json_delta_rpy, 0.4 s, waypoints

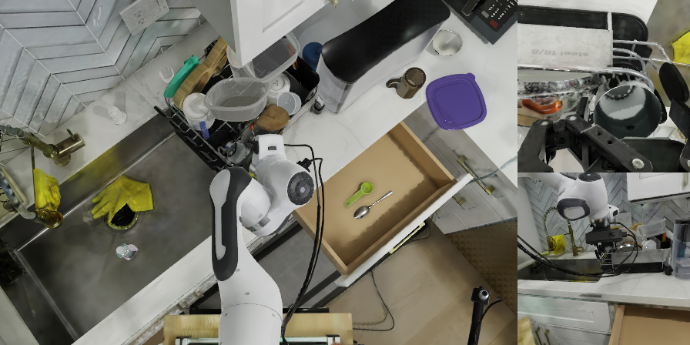R 574 53 394, 43 41 -81, -73 68 -4, 87. Camera 256 -7 1642, 21 0 -98, 0 -100 0

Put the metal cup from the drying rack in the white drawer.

{"arm": {"position": {"x": 2.9, "y": -0.1, "z": 2.6}, "rotation": {"roll": 0.2, "pitch": 0.0, "yaw": 0.0}}}
